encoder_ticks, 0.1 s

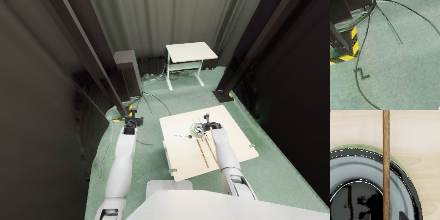R joints -8 -7 -7 63 18 -36 26, 610 -318 88, 50 11 -86, 22 -98 1, 22. L joints -7 8 1 -98 -1 39 0, 590 295 274, 79 10 -61, 0 -99 -15, 89. Torso joints -135. Base. Camera 159 59 999, 57 0 -82, 0 -100 1
1956,1970,1972,2762,2256,1634,2348,22,1971,2137,2060,933,2035,2496,2048,89,-135,0,0,2048

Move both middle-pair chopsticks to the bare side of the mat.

1993,1968,1972,2820,2256,1618,2364,30,1971,2137,2060,933,2035,2496,2048,89,-135,0,0,2048
